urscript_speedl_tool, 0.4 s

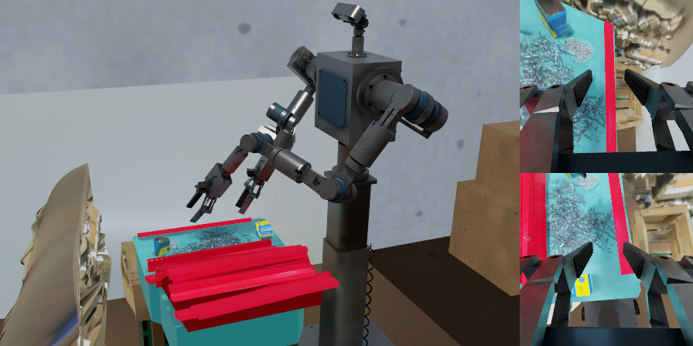R -68 817 1876, -51 85 -13, -22 2 98, 52. L -236 808 1810, -56 79 25, -28 -47 84, 56. Camera 908, 0 34 94, 100 0 0

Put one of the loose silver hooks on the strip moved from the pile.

speedl(in_tool([0.003, -0.005, -0.003, 0.02, 0.00, 0.01]), a=5) # right
rq_move(114) # right
speedl(in_tool([0.015, -0.018, -0.018, 0.00, -0.01, 0.03]), a=5) # left
rq_move(97) # left
